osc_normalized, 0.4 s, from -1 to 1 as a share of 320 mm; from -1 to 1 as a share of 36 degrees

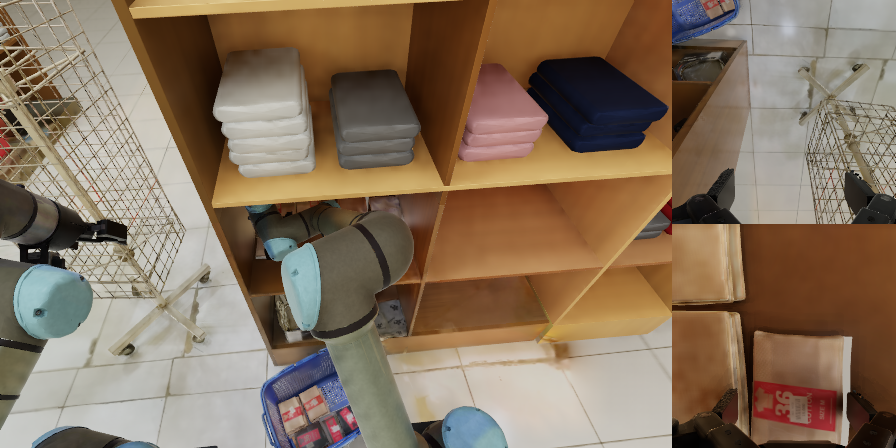R 651 104 23, 29 4 -96, -96 1 -29, 88. L 374 375 414, 47 3 -88, -3 100 1, 88. Camera -110 -64 951, 66 -4 -75, -9 -100 -3

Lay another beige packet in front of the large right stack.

[-0.003, 0.000, 0.007, 0.002, -0.004, 0.000, -1.00, 0.000, 0.000, 0.000, 0.000, 0.000, 0.000, -1.00]
